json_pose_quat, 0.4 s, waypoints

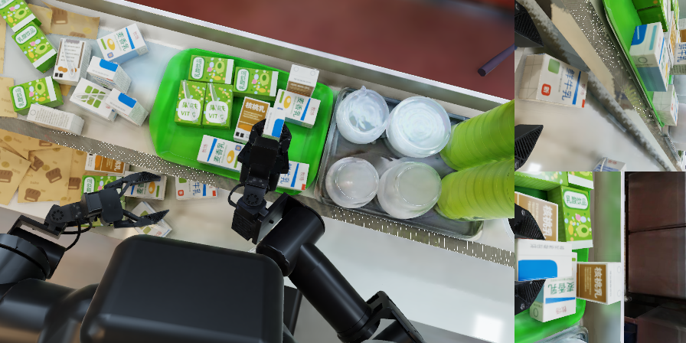R 388 -26 204, 82 -1 -57, -1 -100 0, 38. L 186 202 62, 46 -78 -43, -86 -51 0, 81. Camera 165 -42 1144, 12 3 -99, 25 -97 0
{"right": {"position": [0.388, -0.026, 0.204], "rotation": [0.003, 0.887, -0.003, 0.462], "gripper": 0.038}, "left": {"position": [0.186, 0.202, 0.062], "rotation": [0.264, 0.736, -0.418, 0.463], "gripper": 0.081}}

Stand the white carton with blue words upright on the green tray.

{"right": {"position": [0.386, -0.026, 0.206], "rotation": [0.004, 0.887, -0.006, 0.462], "gripper": 0.048}, "left": {"gripper": 0.082}}
